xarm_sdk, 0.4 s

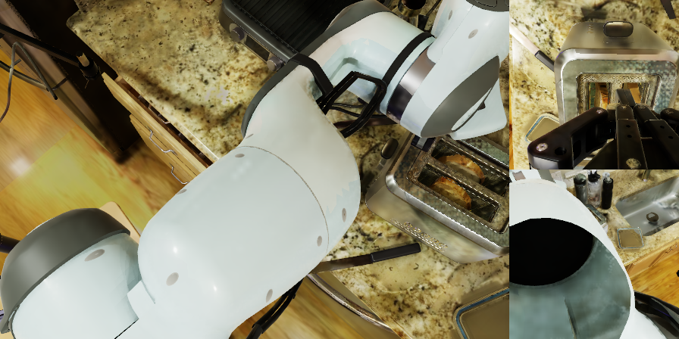R 628 -9 279, 5 -17 -98, 94 33 0, 1. Camera 238 -47 1018, 17 22 -96, 79 -61 0
arm.set_servo_cartesian([627.8, -9.4, 279.1, -179.8, 10.0, 109.4])
arm.set_gripper_position(5)

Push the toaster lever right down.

arm.set_servo_cartesian([615.6, 36.3, 201.1, -180.0, 20.0, 109.8])
arm.set_gripper_position(0)
